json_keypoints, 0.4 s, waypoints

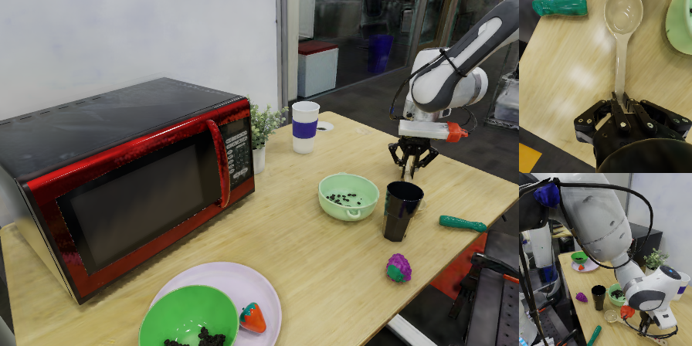R 407 -333 28, -5 12 -99, 94 33 0, 20. Camera 270 579 565, 50 -68 -54, -81 -58 -2
{"arm": {"points": [412.7, -348.2, 146.5, 388.1, -339.9, 27.6, 426.0, -326.8, 27.4]}}

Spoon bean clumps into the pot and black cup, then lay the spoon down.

{"arm": {"points": [410.5, -347.3, 149.0, 395.3, -335.9, 30.1, 414.2, -329.4, 30.0]}}
